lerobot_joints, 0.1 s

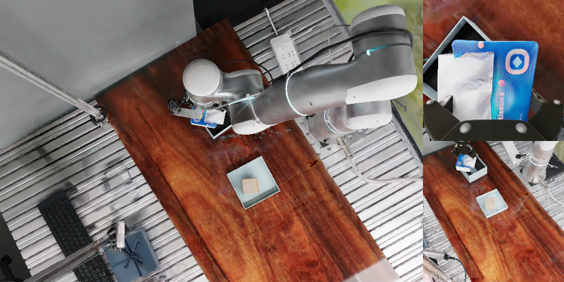R joints -24 -14 3 131 -1 55 -71, 387 -258 100, -1 1 -100, 79 -61 -2, 96. Camera 488 -27 1503, -4 -8 -100, -88 47 0
{"j1.pos": -23.7, "j2.pos": -14.3, "j3.pos": 3.2, "j4.pos": 131.3, "j5.pos": -1.5, "j6.pos": 54.7, "j7.pos": -71.2, "grip.pos": 100}

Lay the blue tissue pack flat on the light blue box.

{"j1.pos": -23.7, "j2.pos": -12.0, "j3.pos": 3.4, "j4.pos": 130.7, "j5.pos": -1.3, "j6.pos": 52.4, "j7.pos": -71.2, "grip.pos": 100}
